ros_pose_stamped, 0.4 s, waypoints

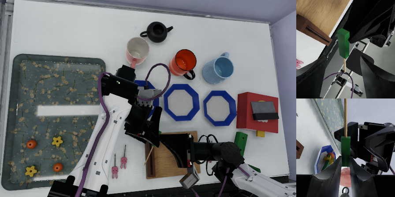R 261 29 120, 7 99 -9, 21 7 97, 13. L 259 69 129, -42 -74 -52, -14 -51 85, 56. Camera 300 200 708, 15 -21 -97, -2 -98 21
right_pose: {position: {x: 0.2611, y: 0.0289, z: 0.1205}, orientation: {x: -0.103, y: -0.731, z: -0.673, w: 0.045}}
right_gripper: {position: 0.0129}
left_pose: {position: {x: 0.2593, y: 0.0691, z: 0.1287}, orientation: {x: 0.855, y: -0.168, z: -0.157, w: 0.465}}
left_gripper: {position: 0.0559}

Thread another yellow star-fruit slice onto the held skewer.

right_pose: {position: {x: 0.2595, y: 0.0223, z: 0.1219}, orientation: {x: -0.112, y: -0.728, z: -0.675, w: 0.050}}
right_gripper: {position: 0.0000}
left_pose: {position: {x: 0.2658, y: 0.1859, z: 0.1151}, orientation: {x: 0.936, y: -0.141, z: 0.024, w: 0.322}}
left_gripper: {position: 0.0560}
